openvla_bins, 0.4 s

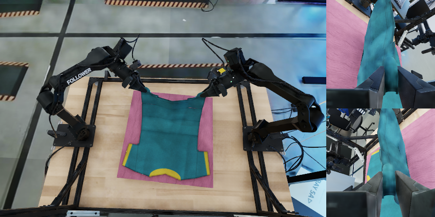R 169 -58 825, -85 47 24, 9 -33 94, 12. L -81 -81 837, 76 62 18, -5 34 -94, 12. Camera 1034, 0 -43 -90

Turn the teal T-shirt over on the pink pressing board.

129 126 144 128 128 128 0 129 126 144 126 128 128 0
